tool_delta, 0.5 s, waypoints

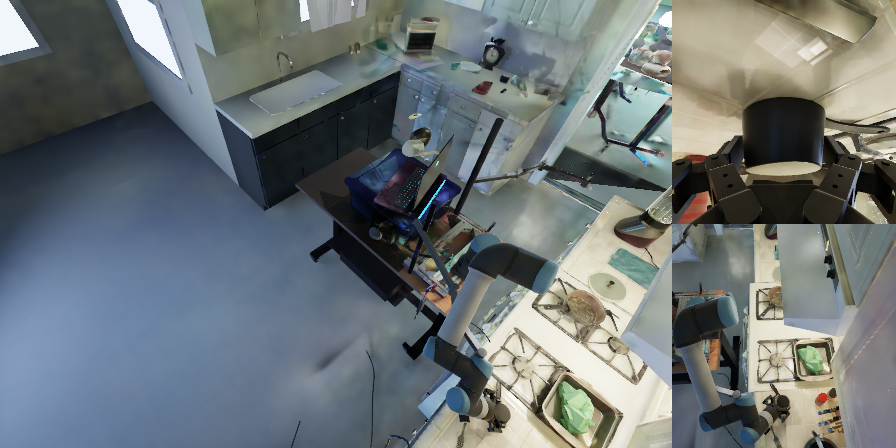R 610 1380 237, 75 67 -1, 7 -6 100, 69. Camera 1412, 0 77 64, 100 0 0

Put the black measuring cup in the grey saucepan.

R469498475503535485460
